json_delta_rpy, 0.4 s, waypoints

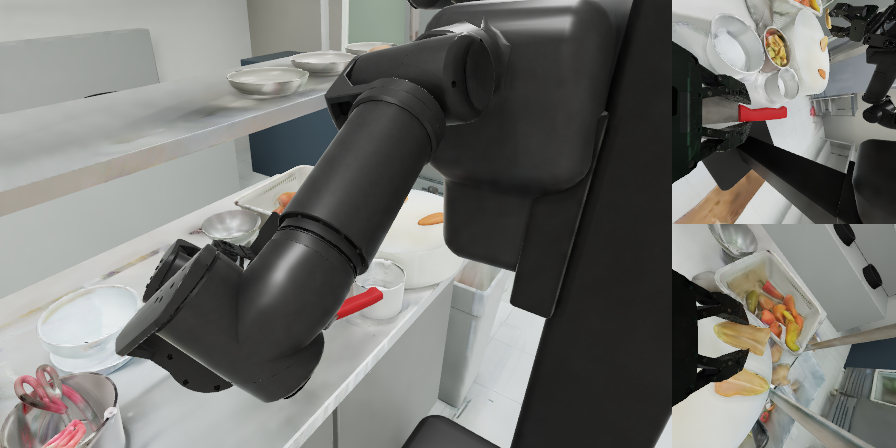R 424 -314 170, 57 -19 -80, -60 -76 -24, 47. L 191 156 133, -32 -72 -62, -92 39 2, 35. Camera -227 663 685, 54 -69 -48, -79 -61 -1

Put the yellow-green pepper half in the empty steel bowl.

{"right": {"position": {"x": -73.4, "y": -38.4, "z": 17.9}, "rotation": {"roll": -3.3, "pitch": -5.0, "yaw": 7.3}, "grip": 0.43}, "left": {"position": {"x": 80.8, "y": 6.3, "z": 58.0}, "rotation": {"roll": 4.2, "pitch": 2.5, "yaw": 24.8}, "grip": 0.00}}
